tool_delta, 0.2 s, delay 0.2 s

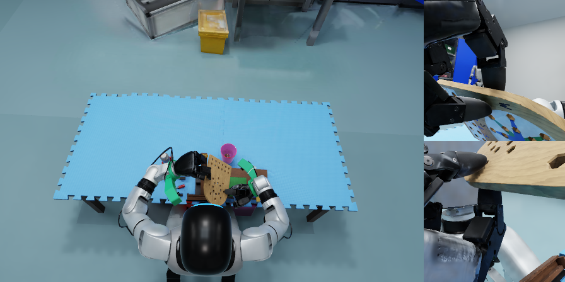R 69 937 345, -69 -58 -43, -68 72 14, 7, tips 8 81 122, 5 97 116, -42 46 51. L 8 868 380, 78 62 -8, -60 78 16, 8, tips -3 -82 125, -4 -97 120, -46 -48 60. Camera 1105, 2 85 52, 100 -2 0

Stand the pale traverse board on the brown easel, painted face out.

R501499501501500499528t498491503i499506502 L500499501500500500492
